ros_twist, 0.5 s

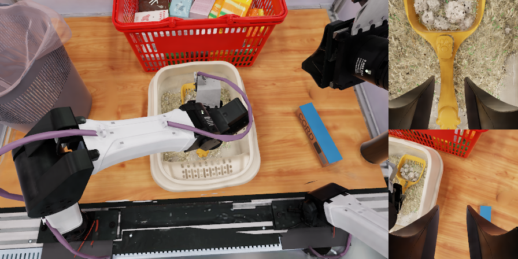R 241 -230 351, 81 26 -52, 31 -95 0, 31. L 246 -33 69, 66 0 -75, -2 -100 -1, 39. Camera -34 5 717, 38 -2 -92, -5 -100 0

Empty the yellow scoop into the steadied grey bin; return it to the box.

right_twist: {linear: {x: 0.000, y: 0.000, z: 0.000}, angular: {x: 0.00, y: 0.00, z: 0.00}}
right_gripper: {position: 0.031}
left_twist: {linear: {x: 0.000, y: 0.001, z: 0.000}, angular: {x: 0.00, y: 0.00, z: -0.01}}
left_gripper: {position: 0.040}
